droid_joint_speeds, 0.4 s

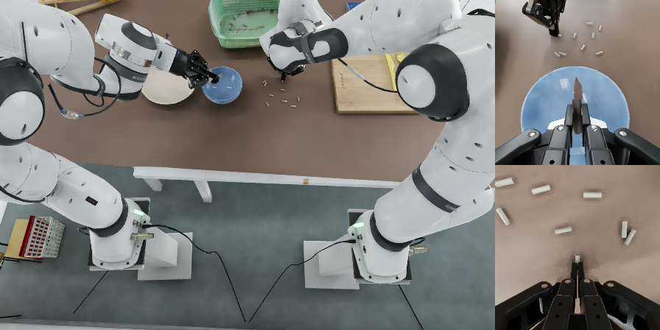R joints 17 17 14 -120 -6 138 -124, 494 -100 13, 0 0 -100, 34 94 0, 4. L joints -29 -8 5 -148 -77 135 125, 416 127 88, 7 -76 -65, -100 -10 0, 11. Camera -199 -11 923, 37 2 -93, 5 -100 0

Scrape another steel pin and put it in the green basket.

[-0.04, -0.11, 0.04, -0.01, 0.24, -0.04, 0.13, 1.00, 0.00, 0.00, 0.00, 0.00, 0.00, 0.00, 0.00, 1.00]
